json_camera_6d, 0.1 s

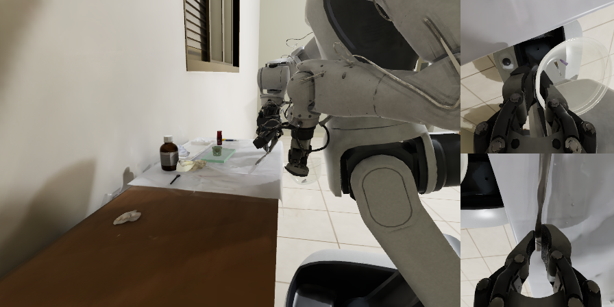R 131 -13 911, -6 100 4, -94 -7 32, 7. L 191 51 743, 4 87 49, 45 -45 77, 2. Camera 279, 0 -96 -28
{"right": {"position": [0.131, -0.013, 0.911], "rotation": [-0.324, 0.019, -0.946, -0.944, -0.073, 0.322], "gripper": 0.007}, "left": {"position": [0.191, 0.051, 0.743], "rotation": [-0.893, -0.191, 0.407, 0.449, -0.453, 0.771], "gripper": 0.002}}

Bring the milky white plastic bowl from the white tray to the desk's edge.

{"right": {"position": [0.104, -0.020, 0.928], "rotation": [-0.306, 0.025, -0.952, -0.950, -0.081, 0.303], "gripper": 0.000}, "left": {"position": [0.180, 0.020, 0.736], "rotation": [-0.875, -0.225, 0.428, 0.483, -0.452, 0.750], "gripper": 0.000}}
